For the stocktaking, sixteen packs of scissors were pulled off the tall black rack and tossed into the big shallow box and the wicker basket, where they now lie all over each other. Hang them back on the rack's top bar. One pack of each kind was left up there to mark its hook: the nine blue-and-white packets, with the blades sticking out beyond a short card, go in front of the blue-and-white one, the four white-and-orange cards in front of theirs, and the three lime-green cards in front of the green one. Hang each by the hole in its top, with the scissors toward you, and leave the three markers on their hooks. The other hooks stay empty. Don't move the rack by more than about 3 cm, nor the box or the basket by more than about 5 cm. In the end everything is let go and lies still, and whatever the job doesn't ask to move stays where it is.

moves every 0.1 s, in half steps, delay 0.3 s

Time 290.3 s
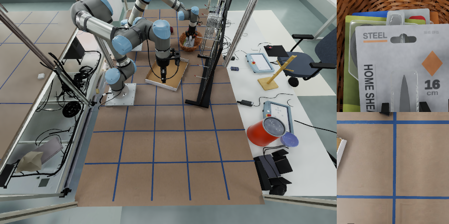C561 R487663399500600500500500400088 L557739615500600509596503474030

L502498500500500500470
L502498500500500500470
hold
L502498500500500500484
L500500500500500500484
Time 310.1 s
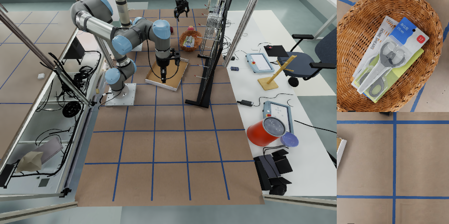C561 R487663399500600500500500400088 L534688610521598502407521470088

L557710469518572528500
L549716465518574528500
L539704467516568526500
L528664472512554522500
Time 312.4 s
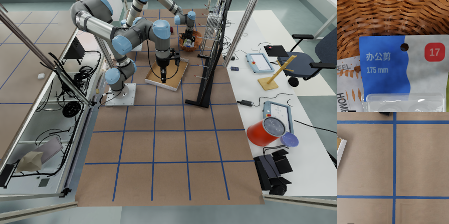C561 R487663399500600500500500400088 L548742602499600510406496534088

L500508502
L500508502
L498510504
L498510504
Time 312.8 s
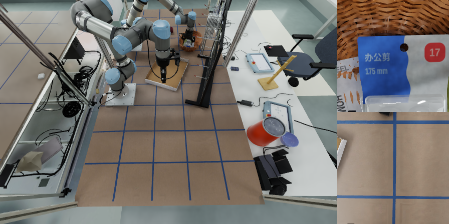C561 R487663399500600500500500400088 L548743602498600508406495534088

L500510504
L498510502
L498510502
L498510502
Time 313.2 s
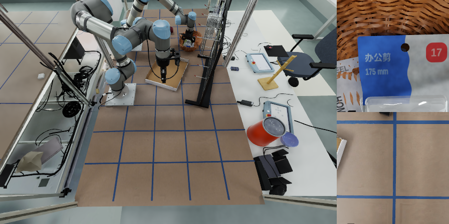C561 R487663399500600500500500400088 L549743603498600508406495534088

L496508502
L496506502
L496504502
L498504502
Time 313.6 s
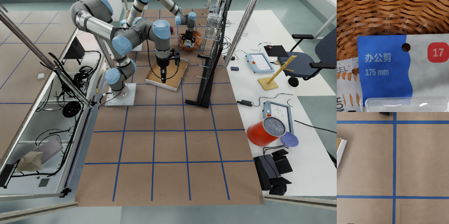C561 R487663399500600500500500400088 L549744603498600508406495534088

L498504502
L498502502
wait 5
L500500500500500500460
L500500500500500500460
L500498500500500500460
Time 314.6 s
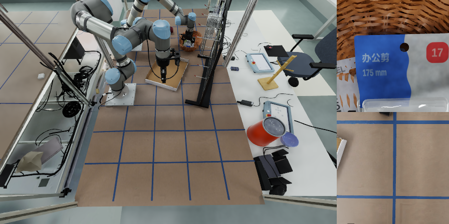C561 R487663399500600500500500400088 L548745603497600508406495534088

hold
L500490500500500500460
L500480500500500500460
L500460500500500500460
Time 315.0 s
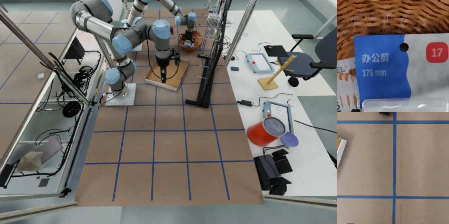C561 R487663399500600500500500400088 L548745603497600508406495534082

L502444500
L504430500
L504424500
L504420500
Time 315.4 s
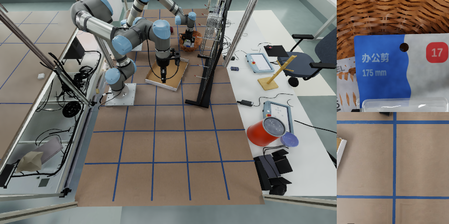C561 R487663399500600500500500400088 L548743603497600508406494534082

L504418500
L502416500
L502416500
L502436500
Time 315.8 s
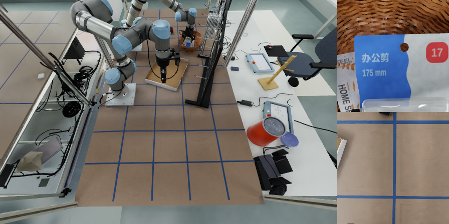C561 R487663399500600500500500400088 L548734603497600508406494534082

L502454500
L502472500
L502484500
L504490500
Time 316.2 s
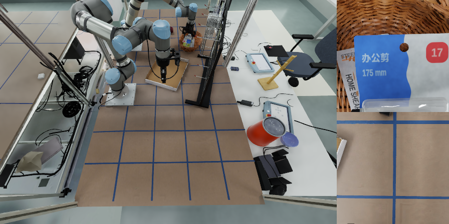C561 R487663399500600500500500400088 L548725603497600508406494534082

L504494500
L504496500
hold
hold
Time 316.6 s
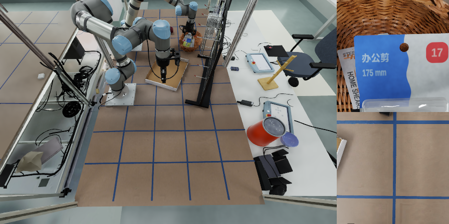C561 R487663399500600500500500400088 L548724603497600508406494534082

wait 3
L500486486498492492490
L500472472496482484490
L499456458492472474490
L497444444489466466490
L499436438485460462490
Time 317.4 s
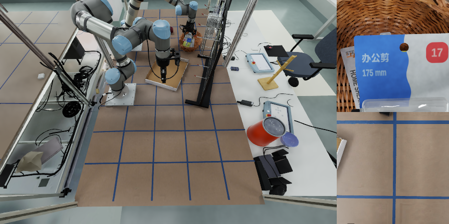C561 R487663399500600500500500400088 L549722602499600508405496532082

L499430434483458458490
L499428432481458458490
L497428432479458458490
L497426432477458458490
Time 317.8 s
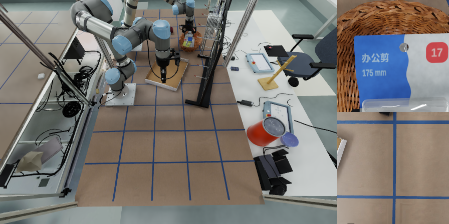C561 R487663399500600500500500400088 L549715596512599504402511518082

L497426432475458458490
L497426432473458460490
L497426432471460460490
L497426430469460461490
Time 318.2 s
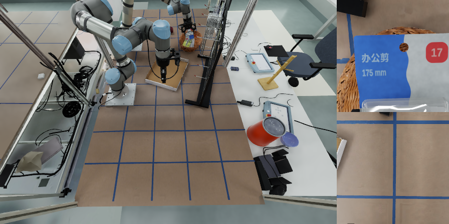C561 R487663399500600500500500400088 L549707588529596499404529499082

L497426430469462461490
L499426430467462463490
L499426432465464463490
L497426432463464463490
